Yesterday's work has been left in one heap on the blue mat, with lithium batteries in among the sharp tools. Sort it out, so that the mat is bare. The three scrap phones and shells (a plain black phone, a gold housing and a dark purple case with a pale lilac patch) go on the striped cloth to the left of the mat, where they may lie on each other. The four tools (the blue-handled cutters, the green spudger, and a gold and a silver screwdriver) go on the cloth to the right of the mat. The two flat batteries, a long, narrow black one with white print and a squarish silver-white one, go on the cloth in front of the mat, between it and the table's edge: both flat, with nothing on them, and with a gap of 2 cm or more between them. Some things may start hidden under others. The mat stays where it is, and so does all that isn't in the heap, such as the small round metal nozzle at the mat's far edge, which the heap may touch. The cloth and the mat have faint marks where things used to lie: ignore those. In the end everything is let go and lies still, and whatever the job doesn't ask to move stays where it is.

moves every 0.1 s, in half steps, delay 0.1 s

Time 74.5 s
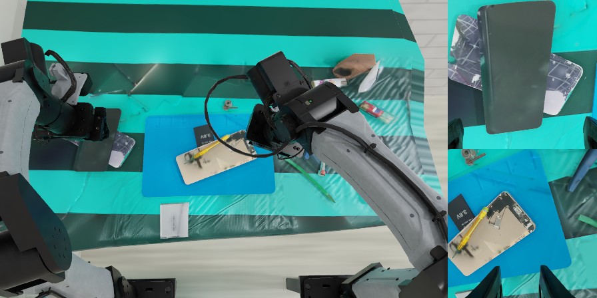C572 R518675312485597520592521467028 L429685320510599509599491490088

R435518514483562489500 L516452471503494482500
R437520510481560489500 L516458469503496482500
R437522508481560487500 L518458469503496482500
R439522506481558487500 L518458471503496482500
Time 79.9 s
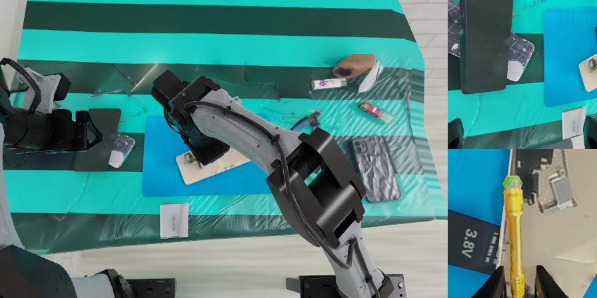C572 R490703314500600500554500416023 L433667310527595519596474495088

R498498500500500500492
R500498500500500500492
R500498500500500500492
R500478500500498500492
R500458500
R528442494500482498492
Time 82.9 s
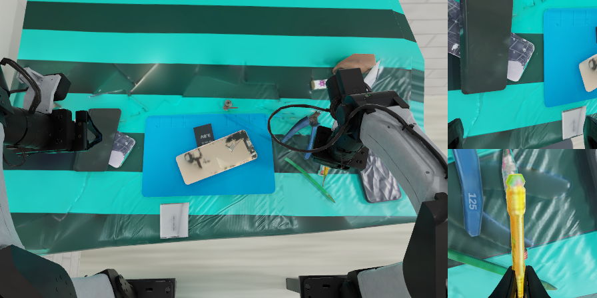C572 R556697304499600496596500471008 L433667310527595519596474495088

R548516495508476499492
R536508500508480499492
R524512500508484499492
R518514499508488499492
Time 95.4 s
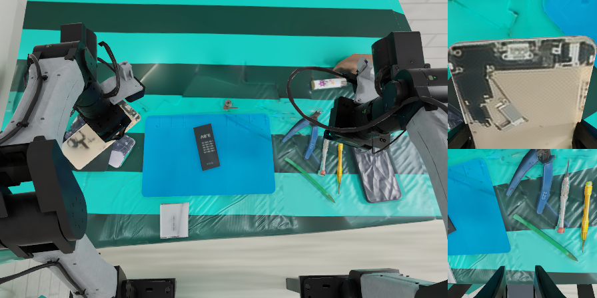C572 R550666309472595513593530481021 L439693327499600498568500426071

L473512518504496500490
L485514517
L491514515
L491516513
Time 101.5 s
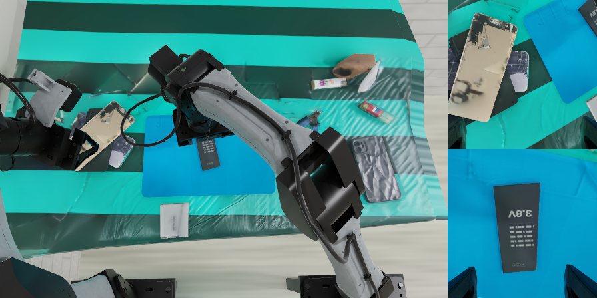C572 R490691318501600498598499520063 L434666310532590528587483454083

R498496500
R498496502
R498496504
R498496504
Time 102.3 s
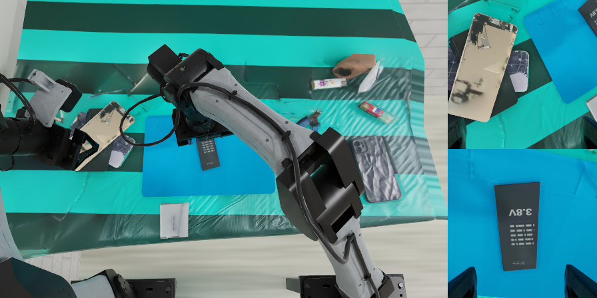C572 R490690318502600498598499520063 L434666310532590528587483454083

hold
R498528506504500504500 L500502502502496496500
R495554512505500508500 L500502502505492492500
R497572510503500508500 L500502502509486487500
R497568508504500506500 L498496506513482481500
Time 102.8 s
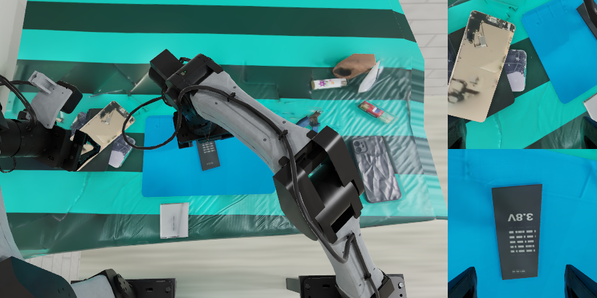C572 R491695317502600498598499520063 L434667310534590528587480456083

R491552509503500508500 L499490508517484483500
R494546506502500506500 L501484512517486485500
R498536504 L501484512515492491500
R498528500 L499486512512496495500
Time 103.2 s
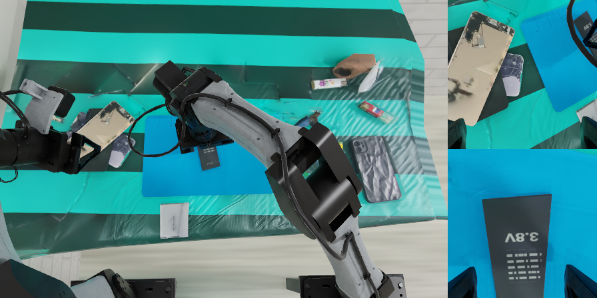C572 R490703318501600499598499520063 L434668309539586534589474462083

R500518500 L499488510510498499500
R502514498 L500490506508498501500
R502512498 L498490506506498500500
R502510496 L498492504
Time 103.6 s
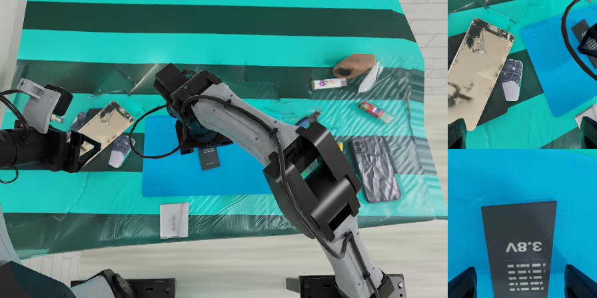C572 R490704318500600500598500520063 L434667310540584536589474463083

R502510496 L498494504
R502510496 L498496502
R502506496
hold
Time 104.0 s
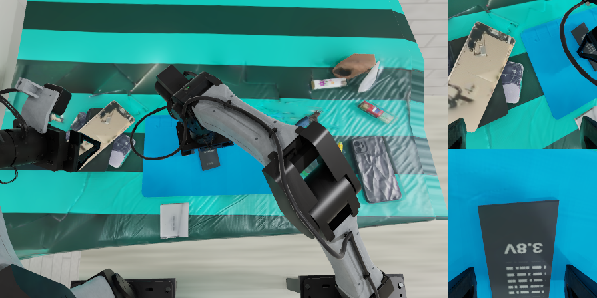C572 R490705318500600500598500519063 L434666310540584538589474463083

hold
hold
R502502500500498500460
R502502500500498500460
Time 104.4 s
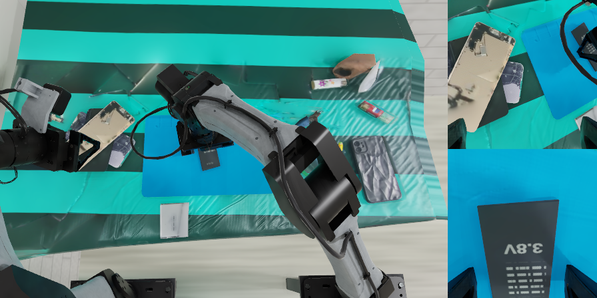C572 R490705318499600499598501519063 L434666310540583538589474463083

R502502498498498498460
R502502498498500500460
R502502498498500500460
R502502498498500498460
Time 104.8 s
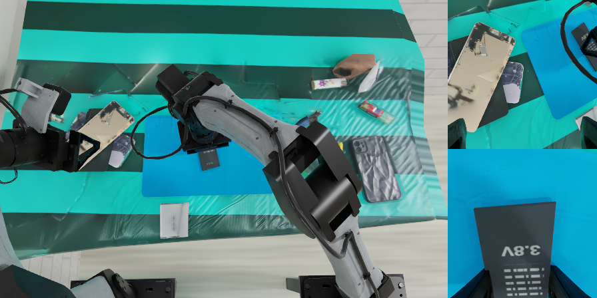C572 R490705318499600500598501519041 L434666310540583538589474463083

R502486498500498498490
R502468500500496498490
R502450496498482498490
R505432492500468500490
R505434482502456502490
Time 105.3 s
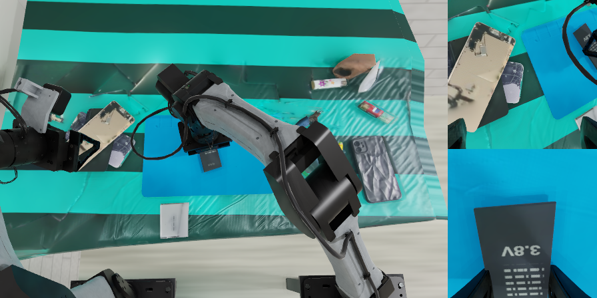C572 R491704317501600498597500524041 L434666310540583538589475463083

R512438469504450502490
R519442453504446504490
R522448443506444504490
R518456441506442506490
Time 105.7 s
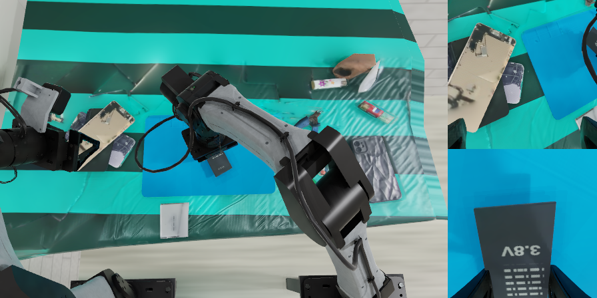C572 R494701313502600496591500542041 L434666310540583538589475463083

R510462443507440509490
R508466444509440509490
R508466446509440511490
R508466448509440511490
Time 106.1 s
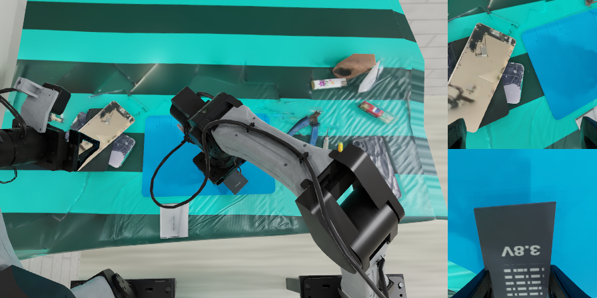C572 R501699300504600494574501567041 L434666310540583538589475463083

R507466450509440511490
R510470449509442511490
R512472447509442509490
R512474449509442509490
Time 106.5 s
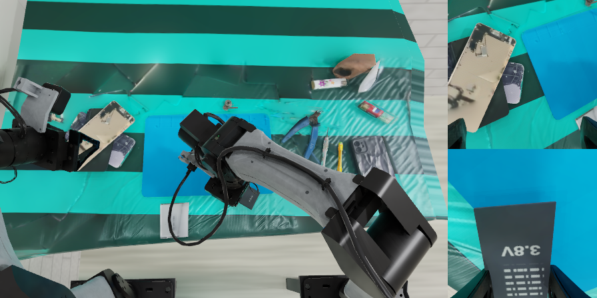C572 R505698291504600495555502584041 L434666310540583538589475463083

R509474453509442509490
R507480456507440509490
R507486458507442509490
R502502472508446507490
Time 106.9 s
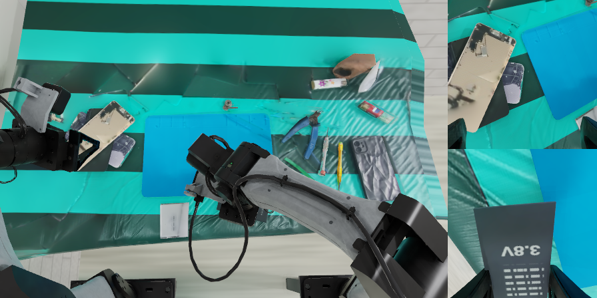C572 R509698282503600496529503595041 L434666310540583538589475463083

R497510486508454507490
R490510499507464509490
R486508505507476509490
R483506507508484507490
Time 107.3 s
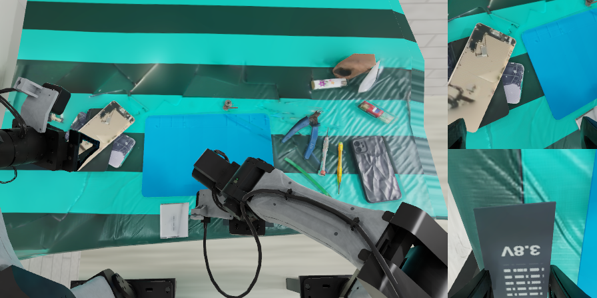C572 R511701277504600496505504600041 L434666310540583538589475463083

R485506507508490507490
R488508505506494504490
R490508503504496502490
R490508503
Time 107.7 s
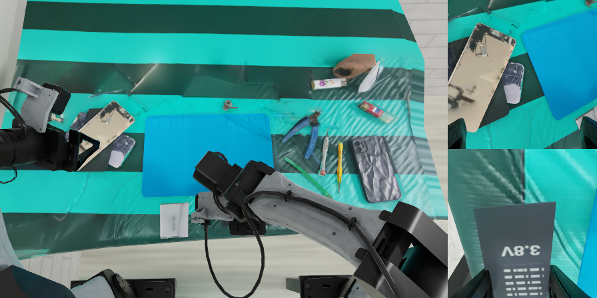C572 R511703277502600498501502600041 L434666310540583538589475463083

R490508503
R492504501
R492498501
R492494501
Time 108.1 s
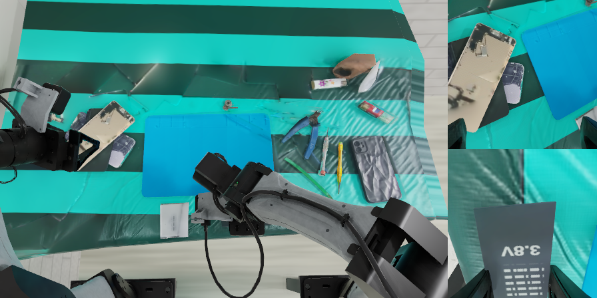C572 R510705277501600498501502600041 L434666310540583538589475463083

R492494501
R494494502
R494494502
R494494502
R496494502
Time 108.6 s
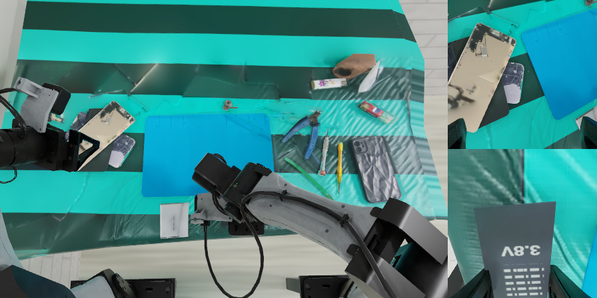C572 R510706277501600498500502600041 L434666310540583538589475463083

R496494502
R496494504
R496494502
R496494502
R496494502
R496494504
R498494504
R498494502
R498496502
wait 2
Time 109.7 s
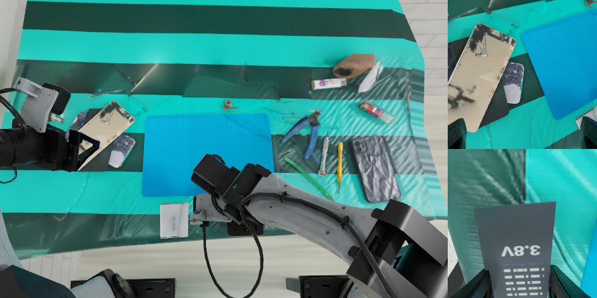C572 R509705277501600499499501600041 L434666310540583538589475463083

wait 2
R500500500500500500514
R502500500500500500514
R500500500500500500513
hold
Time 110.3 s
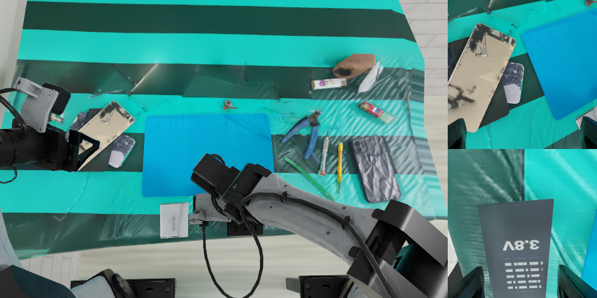C572 R509705277501600499499501600054 L434666310540583538589475463083

hold
hold
R502482500
R502464500
R502430500
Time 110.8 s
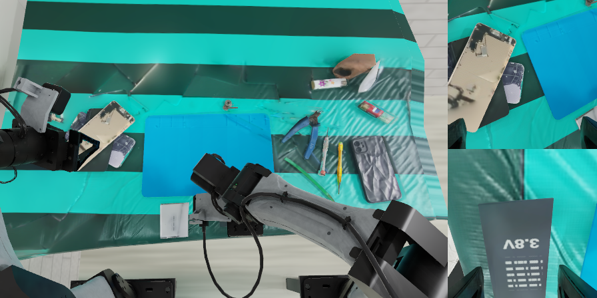C572 R509705277501600499499501600054 L434666310540583538589475463083

R502406498
R508394495
R515394489496500494500
R521416485493500489500
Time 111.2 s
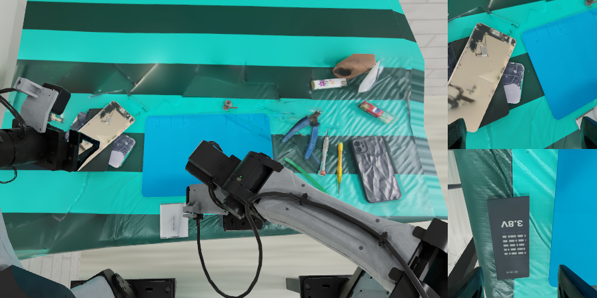C572 R506688280496600503499497600054 L434666310540583538589475463083

R523436482493500489500
R523470482493500489500
R521490483493500491500
R513500489494500494500
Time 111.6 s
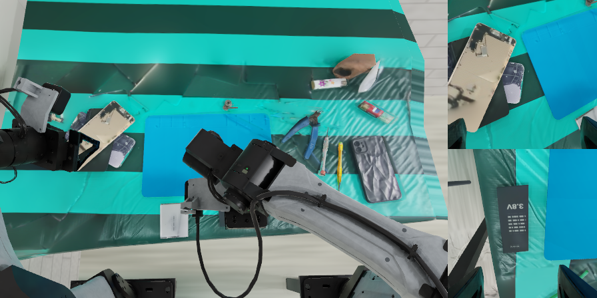C572 R507678279498600502499498600054 L434666310540583538589475463083

R506502494
hold
hold
hold
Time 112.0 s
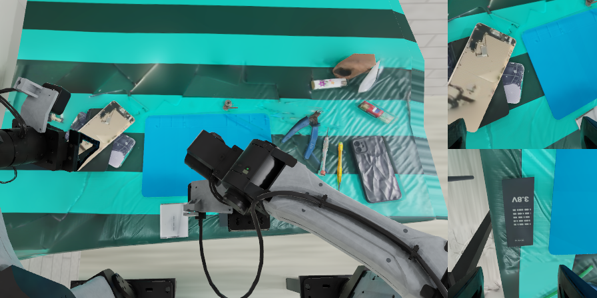C572 R509677278500600500499500600054 L434666310540583538589475463083

hold
hold
hold
hold
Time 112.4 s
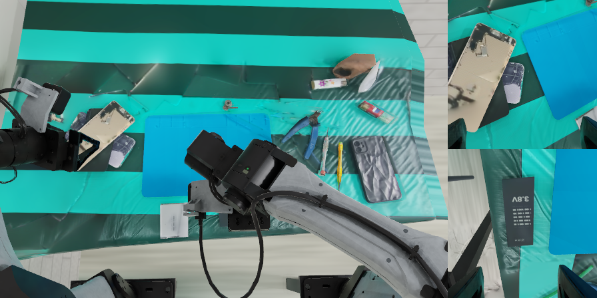C572 R509677278500600500499500600054 L434666310540583538589475463084

hold
hold
hold
hold
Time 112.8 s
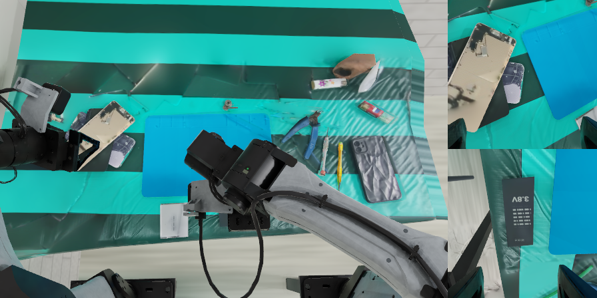C572 R509677278500600500499500600054 L434666310540583538589475463084

hold
hold
hold
hold
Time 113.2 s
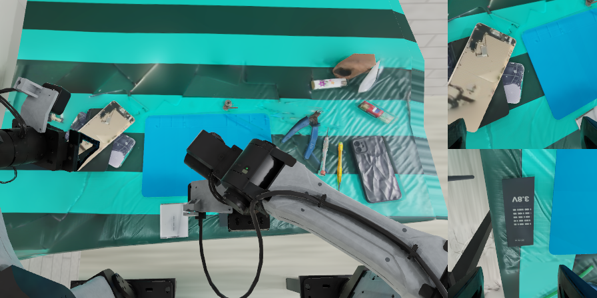C572 R509678278501600499499501600054 L434666310540583538589475463084

done
